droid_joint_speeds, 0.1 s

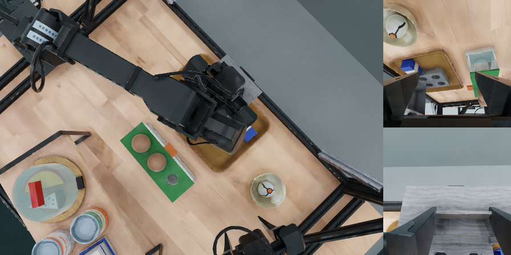R joints 18 134 123 -57 -47 -62, -280 2 163, -78 1 -63, 1 100 0, 48. L joints -17 47 43 -56 0 0, -66 260 164, -16 -47 -87, 95 -31 0, 80. Camera -113 39 732, -4 -5 -100, -73 69 0

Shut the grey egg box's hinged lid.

[-0.25, -0.05, -0.01, -0.48, 0.31, -0.48, 0.43, 0.00, 0.00, 0.00, 0.00, 0.00, 0.00, 0.00]
